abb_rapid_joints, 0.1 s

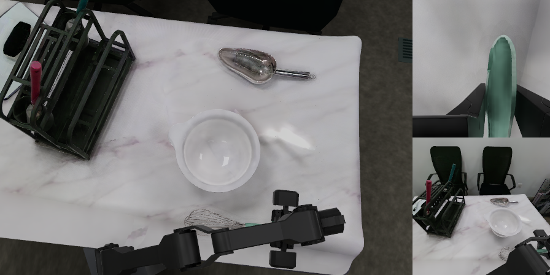R joints -102 135 117 -77 -3 16, 432 -79 47, -6 6 -100, -46 -89 -3, 17. Camera 242 -52 1156, 10 24 -97, 93 -37 0
MoveAbsJ [-101.6,134.6,117.2,-76.6,-2.9,15.7], vmax, fine, tool0;
g_MoveTo 16.8;

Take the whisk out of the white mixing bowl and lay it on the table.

MoveAbsJ [-103.8,136.9,117.2,-76.7,-2.3,20.3], vmax, fine, tool0;
g_MoveTo 0.0;
